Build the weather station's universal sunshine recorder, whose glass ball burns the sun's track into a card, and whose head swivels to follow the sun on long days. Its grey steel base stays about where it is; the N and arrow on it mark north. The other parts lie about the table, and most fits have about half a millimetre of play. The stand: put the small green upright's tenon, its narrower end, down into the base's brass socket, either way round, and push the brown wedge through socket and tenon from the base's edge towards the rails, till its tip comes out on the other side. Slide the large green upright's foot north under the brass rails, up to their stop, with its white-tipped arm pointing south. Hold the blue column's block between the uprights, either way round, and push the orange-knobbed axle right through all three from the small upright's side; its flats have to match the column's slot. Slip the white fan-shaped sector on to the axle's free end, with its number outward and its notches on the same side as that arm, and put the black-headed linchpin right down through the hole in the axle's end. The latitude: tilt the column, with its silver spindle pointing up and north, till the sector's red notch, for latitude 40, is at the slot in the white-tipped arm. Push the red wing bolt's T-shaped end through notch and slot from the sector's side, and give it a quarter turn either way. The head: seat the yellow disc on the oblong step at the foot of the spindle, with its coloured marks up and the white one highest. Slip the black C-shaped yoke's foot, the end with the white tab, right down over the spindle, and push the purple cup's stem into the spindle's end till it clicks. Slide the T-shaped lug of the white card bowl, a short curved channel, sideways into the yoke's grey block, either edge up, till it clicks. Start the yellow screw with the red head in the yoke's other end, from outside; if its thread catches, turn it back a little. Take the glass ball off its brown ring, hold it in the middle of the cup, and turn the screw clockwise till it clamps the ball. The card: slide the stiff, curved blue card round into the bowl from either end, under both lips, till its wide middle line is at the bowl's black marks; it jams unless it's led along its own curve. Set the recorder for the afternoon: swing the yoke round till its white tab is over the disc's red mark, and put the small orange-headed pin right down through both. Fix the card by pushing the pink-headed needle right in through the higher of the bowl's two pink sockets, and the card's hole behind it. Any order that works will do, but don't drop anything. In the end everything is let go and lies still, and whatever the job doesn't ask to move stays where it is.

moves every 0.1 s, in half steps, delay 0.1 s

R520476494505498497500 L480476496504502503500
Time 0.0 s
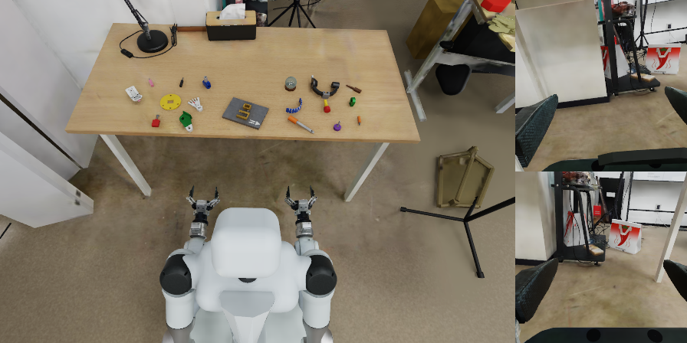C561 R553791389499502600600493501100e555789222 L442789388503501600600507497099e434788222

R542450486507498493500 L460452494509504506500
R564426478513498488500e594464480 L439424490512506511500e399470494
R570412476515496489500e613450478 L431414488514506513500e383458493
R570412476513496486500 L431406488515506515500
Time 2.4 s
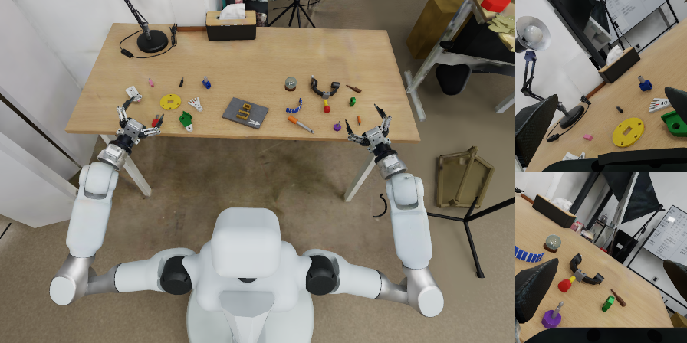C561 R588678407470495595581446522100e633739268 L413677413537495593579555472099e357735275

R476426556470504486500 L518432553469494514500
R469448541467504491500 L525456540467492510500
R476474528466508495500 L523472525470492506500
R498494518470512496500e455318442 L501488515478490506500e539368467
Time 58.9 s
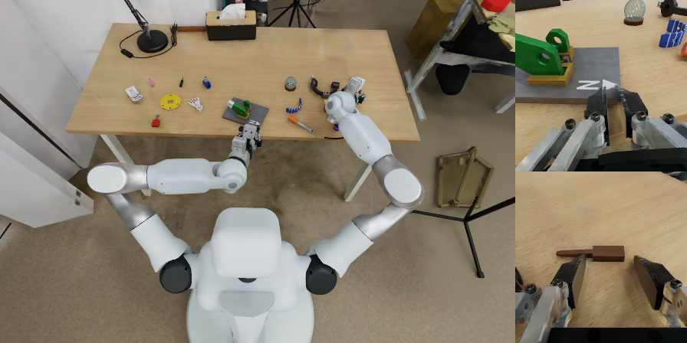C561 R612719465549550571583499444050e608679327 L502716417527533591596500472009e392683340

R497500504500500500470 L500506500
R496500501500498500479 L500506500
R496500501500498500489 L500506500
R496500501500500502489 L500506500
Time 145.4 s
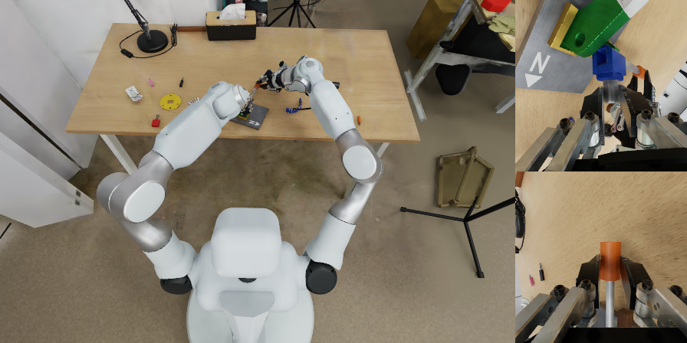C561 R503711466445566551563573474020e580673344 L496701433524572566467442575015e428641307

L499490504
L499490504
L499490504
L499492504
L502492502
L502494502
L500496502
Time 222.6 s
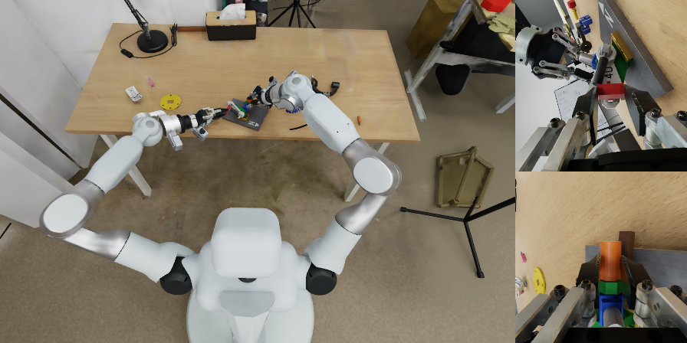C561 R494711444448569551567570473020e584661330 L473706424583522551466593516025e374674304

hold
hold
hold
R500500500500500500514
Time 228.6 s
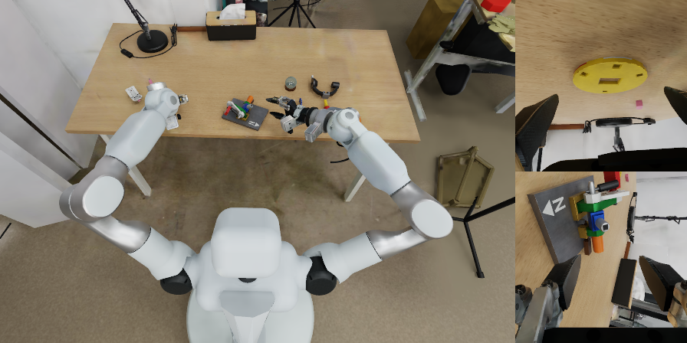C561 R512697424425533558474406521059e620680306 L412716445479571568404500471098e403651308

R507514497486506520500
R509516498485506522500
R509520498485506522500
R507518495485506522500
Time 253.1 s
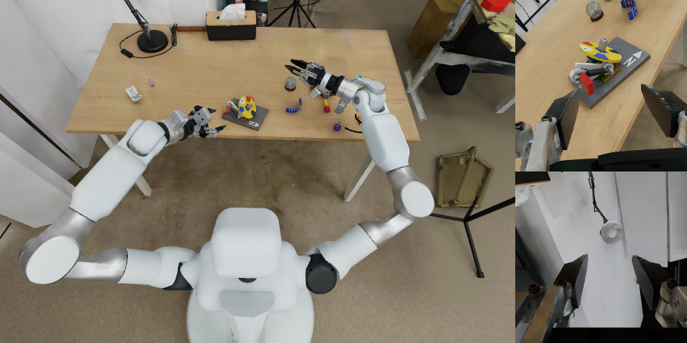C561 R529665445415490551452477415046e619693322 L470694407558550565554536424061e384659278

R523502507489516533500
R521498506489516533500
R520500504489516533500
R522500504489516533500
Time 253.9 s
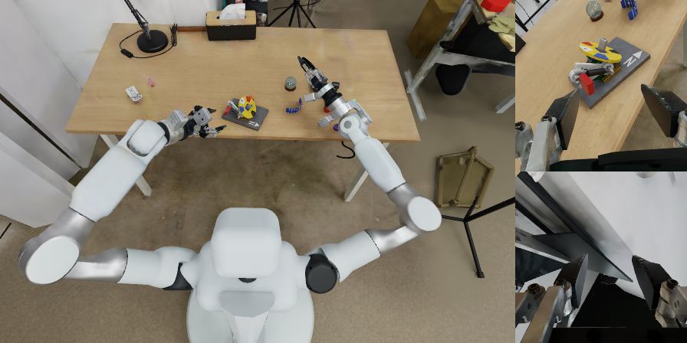C561 R540663450444464574453440435046e626702315 L470694407558550565554536424061e384659278

R521506506487518532500
R519506506487516532500
R519506506488516530500
R517508506486516530500
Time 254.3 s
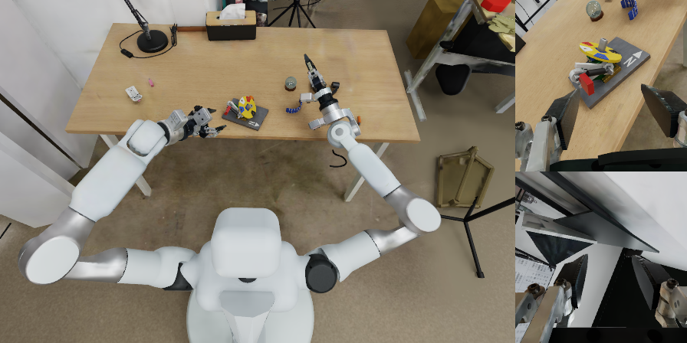C561 R546664452464460584461424448046e626704316 L470694407558550565554536424061e384659278

R513508505485516532500
R515506505485516532500
R515508505486516530500
R519506506486516530500
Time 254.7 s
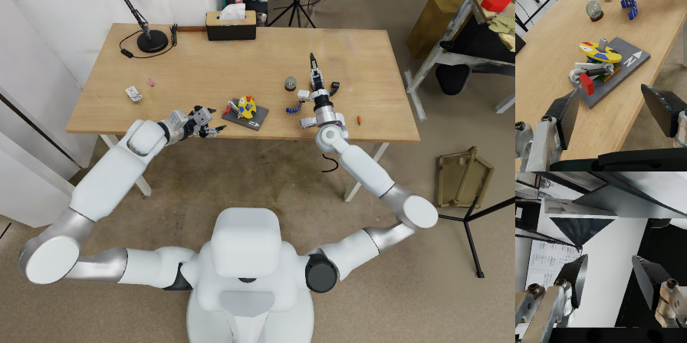C561 R551666454485464592475411461046e625704319 L470694407558550565554536424061e384659278

R519508508486508530500
R509504506492502517500
R506498501
Re501512504
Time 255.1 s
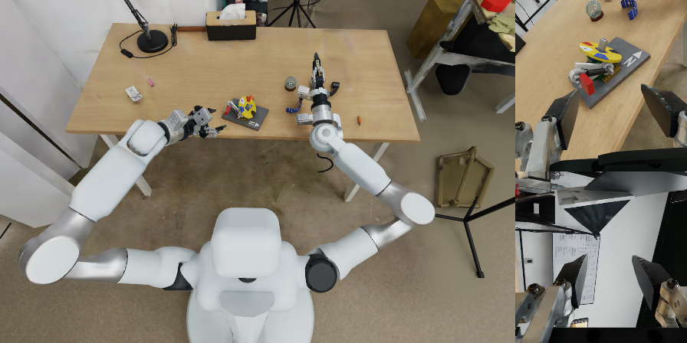C561 R554667455495470595487406469046e623704321 L470694407558550565554536424061e384659278

Re501512504
hold
hold
hold
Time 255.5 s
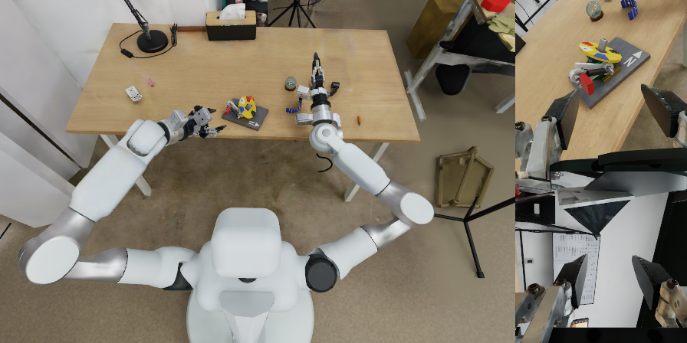C561 R554667455495470595487406469046e623705322 L470694407558550565554536424061e384659278

hold
hold
hold
hold
R505508503491500504500
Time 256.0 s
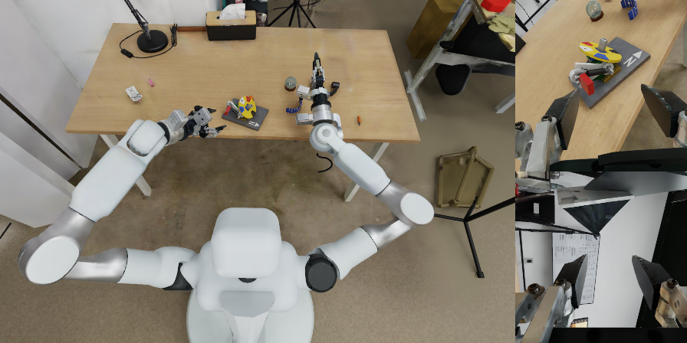C561 R554667455495469595487406469046e624705322 L470694407558550565554536424061e384659278

R509514506480500510500
R515510505474502515500
R516508503472502519500
R515512505470504518500
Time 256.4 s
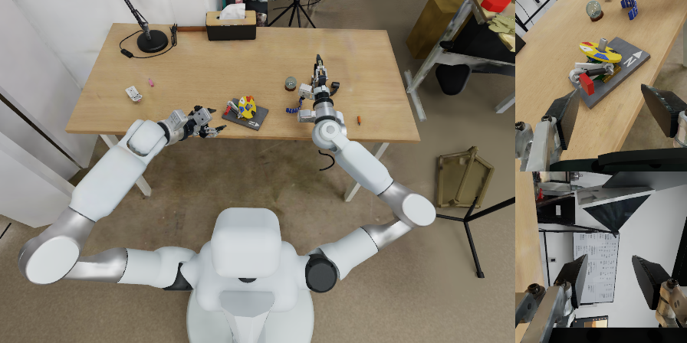C561 R557671457497485599495401485046e623702320 L470694407558550565554536424061e384659278

R515512505470506518500
R519514506470508518500e470394467
R527512508472508517500
R527520509470508518500
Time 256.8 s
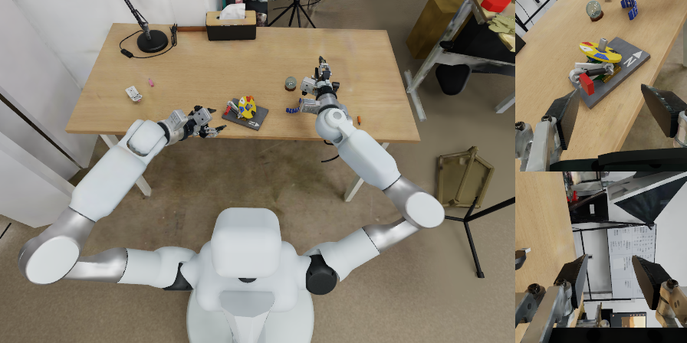C561 R560675458500508600510401508046e619685315 L470694407558550565554536424061e384659278

R523518509470508518500e466438489
R523512509474510519500
R527514509473512521500
R527520509473514523500e451436492
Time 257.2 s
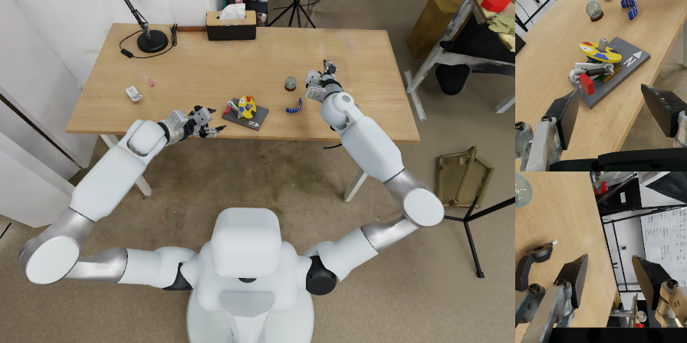C561 R564681459503531595526408529046e613675314 L470694407558550565554536424061e384659278

R527514509475516521500e446436493
R531514508478516520500
R531518510477518522500
R531520510479520524500e436448503
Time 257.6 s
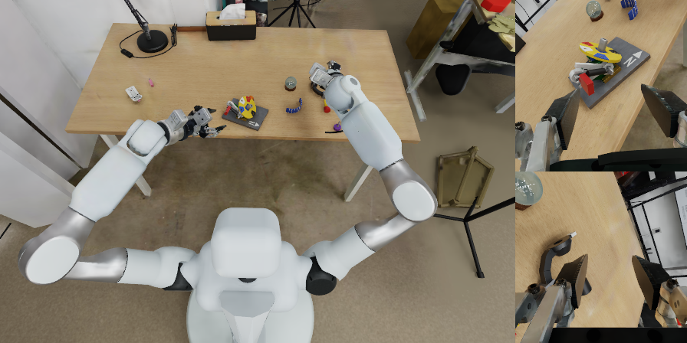C561 R567685460505547588542419541046e604665314 L470694407558550565554536424061e384659278

R531516510481520525500
R535516509483520525500
R533518511485522525500e432464513
R531520510485524523500e426464513
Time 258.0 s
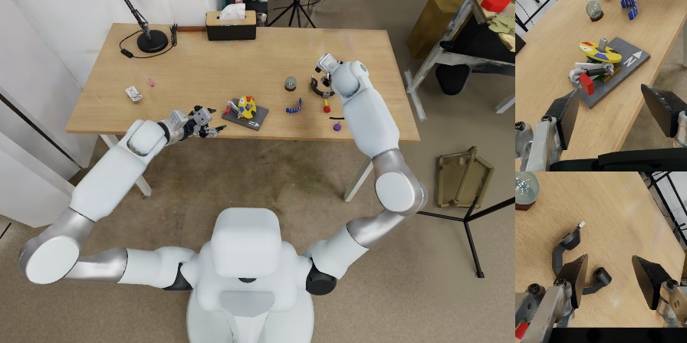C561 R572691462504562578565439545046e592657316 L470694407558550565554536424061e384659278

R534516511487524522500
R537518510491524525500
R533524509492526527500e439484520
R533524509495526525500e441488519
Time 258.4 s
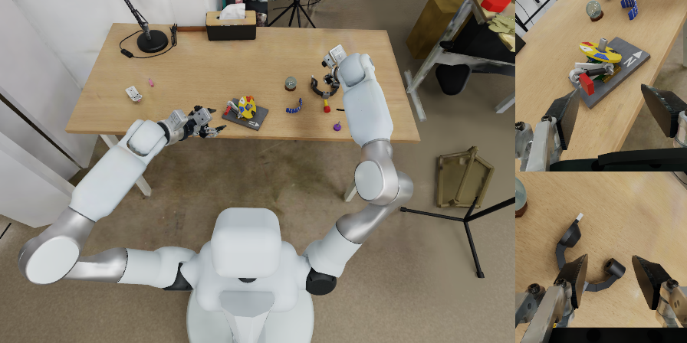C561 R576696463503570571583458538046e580652319 L470694407558550565554536424061e384659278

R534522511497524524500
R537524510499526526500
R531524508501526527500e474500515
R529524508503524525500
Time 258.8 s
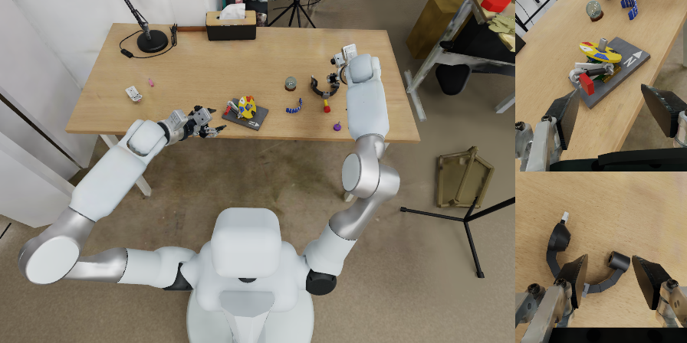C561 R581701465500572570595478523046e573651322 L470694407558550565554536424061e384659278

R529528508505522526500
R527530508507522528500
R521528506509520526500
R510518502505512517500
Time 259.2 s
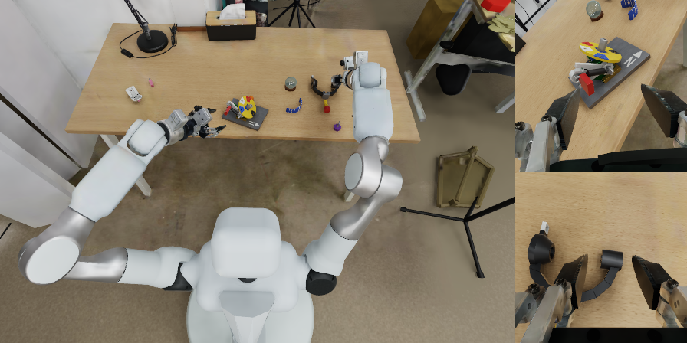C561 R587705467498568573600497506046e575652322 L470694407558550565554536424061e384659278

R504516499502506509500e532510492
R502510502503504505500e534510493
R498516502503502507500
R498514502
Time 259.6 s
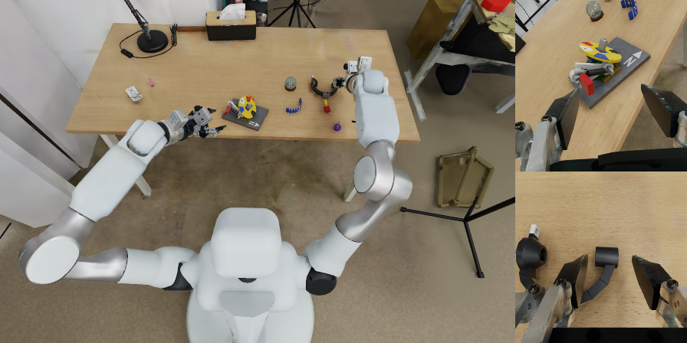C561 R589709468497566575600504501046e581653321 L470694407558550565554536424061e384659278

R502516500501502504500
R504516501501504504500e527512497
R502512500e531514496
R496506501
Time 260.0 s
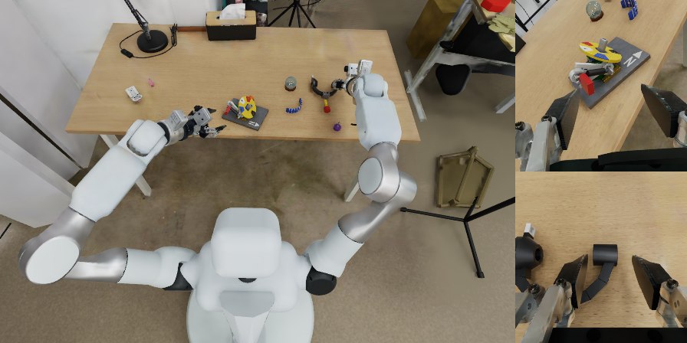C561 R589711468497565576600506499046e584655320 L470694407558550565554536424061e384659278

R494500501
hold
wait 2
R498510510
R496516518
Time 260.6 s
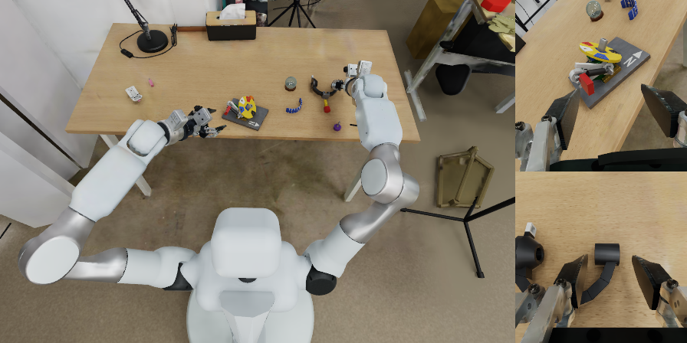C561 R589712468496565576600507499046e586656320 L470694407558550565554536424061e384659278

R496516518
R495508515502500502500e516516511
R495504513e521518506
R498508512
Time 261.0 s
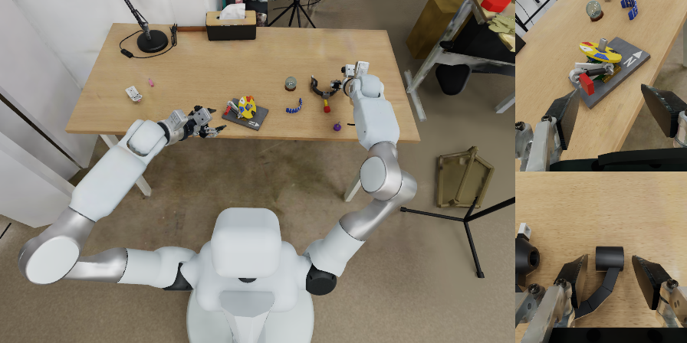C561 R588715471496565576600507499046e587658323 L470694407558550565554536424061e384659278

R498506512
R500508512
R498504512
R496500507502500498470e511510504
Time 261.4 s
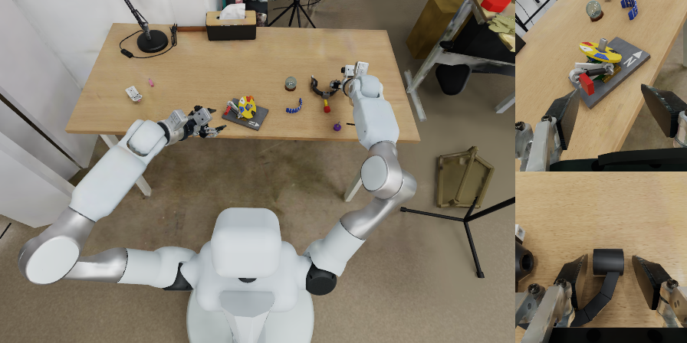C561 R588717473496565576600508498046e589660325 L470694407558550565554536424061e384659278

R497496504502500498470e512508500
R498498502500500502479
R498502500500500502489
R498502500500500500489
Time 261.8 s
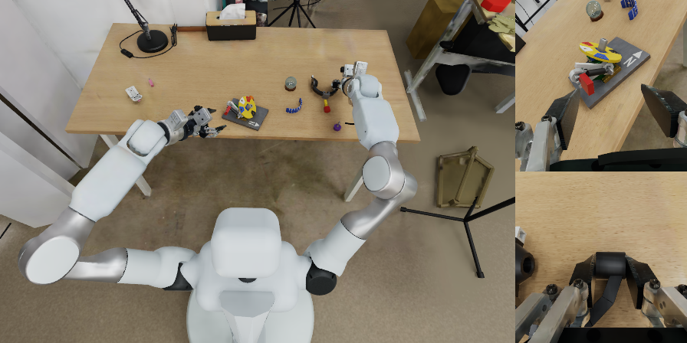C561 R588717474496565576600508498028e590661325 L470694407558550565554536424061e384659278

R498502500500500500489
hold
hold
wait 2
R498474498500500498490 L523484517503508496481
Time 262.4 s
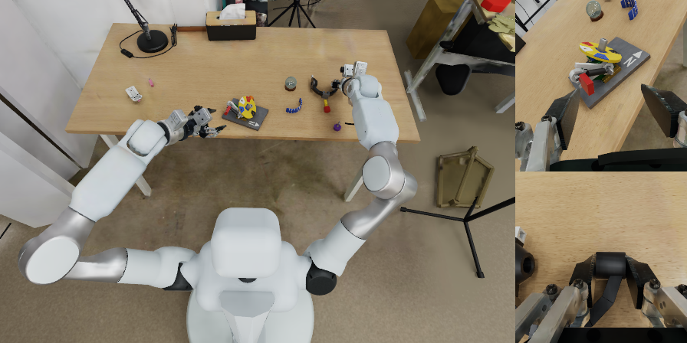C561 R588717474496565576600508499028e590661325 L470694407558550565554536424061e384659278

R495448497503498496490 L546466536505514495481
R482438496512496490490 L548460546507516493486
R473444494519496488490 L548458544507516493500
R464462487517494485490e510484463 L544460544506516493500
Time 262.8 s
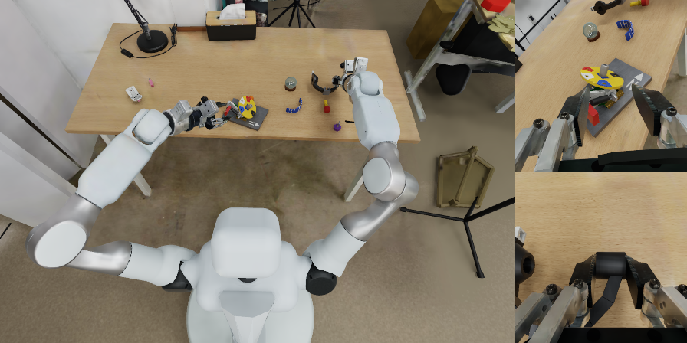C561 R586709473498561579600503500028e589659323 L479688412566545560547537420042e387656286

R476478489510494490490e509492477 L530472531505510497500
R473474491512494492490 L528472534505508495500
R473466491517494487490 L542464535505514495500
R466464485517494485490 L546460544505516495500
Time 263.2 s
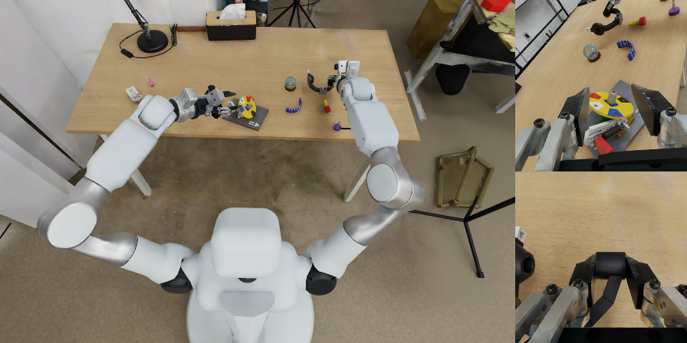C561 R581704471500554584600494503028e590656317 L487682419573541555541539417042e391655296

R476478489512496490490 L528470532505510495500e513504548
R475478491513496488490 L528470532505508495500e513508548
R474472489517496485490 L539464537506514493500
R464466485518494483490 L548460544506516493500
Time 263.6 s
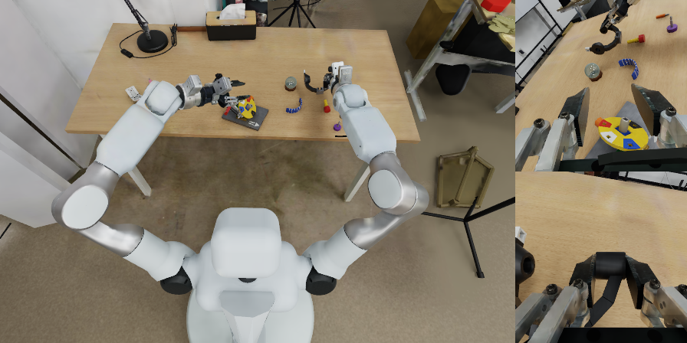C561 R576699469503545589599485505028e589653312 L495676425579537549534540415042e396655306

R474480489510494490490 L526472534503508495500
R475478491512494490490e505498487 L528468532505508495500
R474470489517494487490e506496483 L539460537505514495500
R464468485519494486490 L548460544506516493500
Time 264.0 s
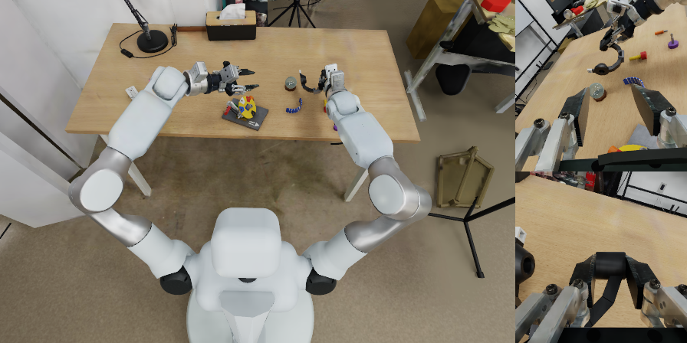C561 R571695467503536593597475506028e589652309 L504670431585533542527542413042e402655317

R473476491512496490490 L525470536505508495500
R466476487515494487490 L524470533505508495500
R460460484524492480490 L538460536506514493500
R464474485515494485490 L530472533505510495500
